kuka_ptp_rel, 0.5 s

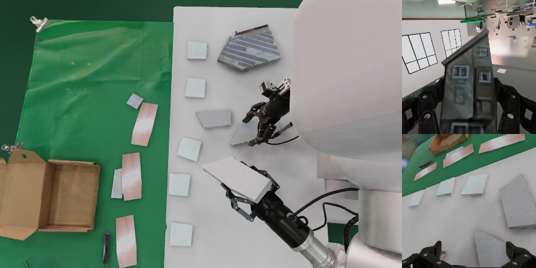R joints -27 28 -104 109 83 -12 44, 131 -75 71, 50 50 -70, 14 -85 -50, 105. L joints 25 -23 93 -88 16 -70 81, 196 81 308, 78 -61 11, 60 79 10, 72. Camera 279 105 990, 2 -18 -98, -100 -9 0

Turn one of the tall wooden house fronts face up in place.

R: PTP_REL {A1 -4.36, A2 -3.24, A3 -12.90, A4 -8.12, A5 -14.44, A6 27.97, A7 -15.67}
R: GRIP(105.4)
L: PTP_REL {A1 6.93, A2 -0.50, A3 5.50, A4 -1.81, A5 -16.07, A6 -4.73, A7 -16.31}
L: GRIP(55.2)
